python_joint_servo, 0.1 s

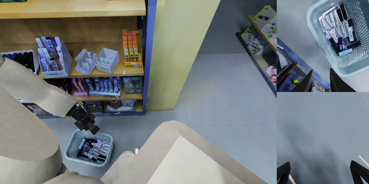R joints -15 -7 3 7 0 29 0, 473 -328 52, 77 -6 -63, 3 -99 13, 89. L joints 22 92 -96 -111 2 13 15, 122 479 347, 1 -11 -99, -100 -1 -1, 24. Torso joints -613. Base. Head 40 58. Camera 106 86 1156, 41 35 -84, 65 -76 0
right.servo_j([-0.264, -0.123, 0.055, 0.124, 0.003, 0.500, 0.008])
right.gripper.move(0.089)
left.servo_j([0.386, 1.613, -1.672, -1.941, 0.031, 0.230, 0.261])
left.gripper.move(0.024)
torso.move(-0.613)
base.move(0.000, 0.000, 0.000)
head.move(0.703, 1.016)

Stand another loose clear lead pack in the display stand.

left.servo_j([0.366, 1.562, -1.698, -1.862, 0.163, 0.131, 0.181])
